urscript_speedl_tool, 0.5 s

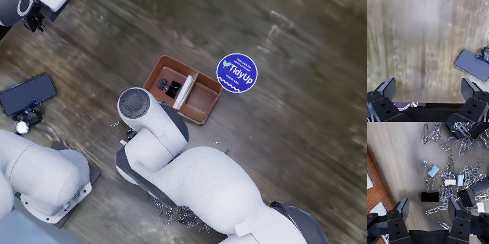R -93 1179 191, 3 100 2, -74 4 -67, 53. L -311 924 423, -3 100 0, -56 -2 -83, 85. Camera 1252, 0 99 17, 100 0 0

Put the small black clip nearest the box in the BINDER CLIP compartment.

speedl(in_tool([-0.001, 0.002, 0.030, 0.00, 0.01, 0.02]), a=5) # right
rq_move(97) # right
speedl(in_tool([0.000, 0.000, 0.000, 0.00, 0.00, 0.00]), a=5) # left
rq_move(0) # left
